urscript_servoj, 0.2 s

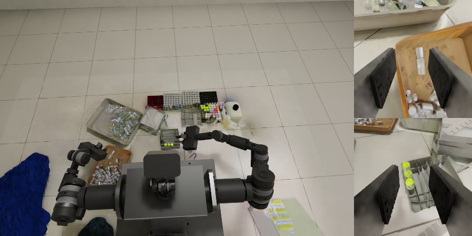R joints 144 -65 -7 68 -50 21 -79, 404 -67 169, 17 77 -62, 97 -22 -1, 30. L joints -72 -65 94 -122 -28 73 17, 367 449 149, 41 -22 -89, -54 -84 -4, 32. Camera -100 -36 1480, 46 -2 -89, -5 -100 0
servoj([2.5106, -1.1413, -0.1271, 1.1817, -0.8766, 0.3751, -1.3785]) # right
rq_move(166) # right
servoj([-1.2544, -1.1423, 1.6465, -2.1265, -0.4821, 1.2685, 0.3051]) # left
rq_move(159) # left

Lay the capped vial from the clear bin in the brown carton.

halt
